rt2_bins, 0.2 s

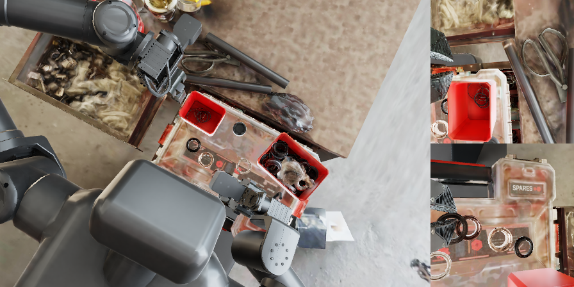R 177 -68 51, 0 42 -91, 100 1 0, 10. L 313 171 161, 0 0 -100, -4 -100 0, 15. Camera 148 -50 1061, 12 7 -99, 50 -87 0

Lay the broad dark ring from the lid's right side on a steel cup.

0 128 132 127 128 128 128 255 128 128 128 128 128 128 211
